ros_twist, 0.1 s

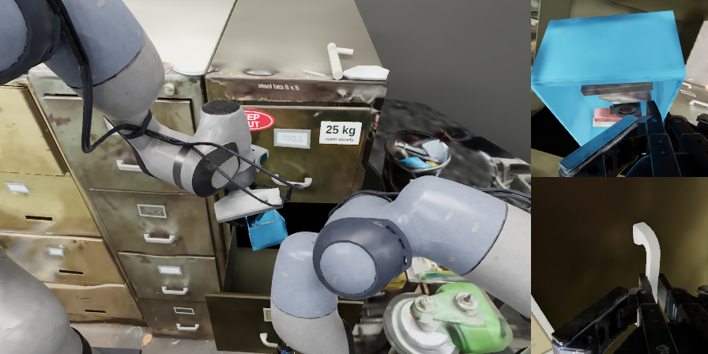R 189 10 871, 90 6 -43, -43 15 -89, 13. L 354 101 1165, 2 -11 -99, -28 95 -11, 4. Camera -192 37 1828, 74 3 -67, 4 -100 0

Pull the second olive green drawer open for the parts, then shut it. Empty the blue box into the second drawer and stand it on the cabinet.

right_twist: {linear: {x: 0.000, y: 0.006, z: 0.000}, angular: {x: 0.00, y: 0.00, z: 0.00}}
right_gripper: {position: 0.000}
left_twist: {linear: {x: -0.016, y: -0.036, z: -0.229}, angular: {x: -0.06, y: 0.38, z: 0.21}}
left_gripper: {position: 0.000}
